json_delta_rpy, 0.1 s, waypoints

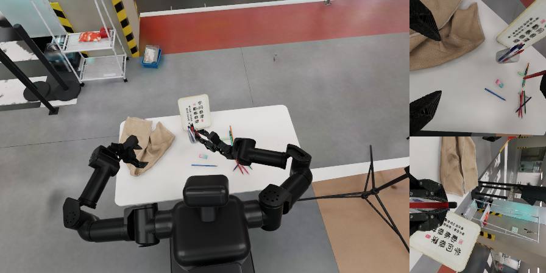R 530 9 225, 72 60 -34, 68 -71 18, 13. L 445 312 169, 22 -53 -82, -93 -38 0, 95. Camera -156 10 1437, 48 -3 -88, -11 -99 -2

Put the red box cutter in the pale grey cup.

{"right": {"position": {"x": 39.0, "y": 3.3, "z": 4.0}, "rotation": {"roll": 11.0, "pitch": -3.5, "yaw": -4.2}, "grip": 0.00}, "left": {"position": {"x": 0.0, "y": -0.7, "z": 0.1}, "rotation": {"roll": 0.0, "pitch": 0.2, "yaw": 0.2}}}
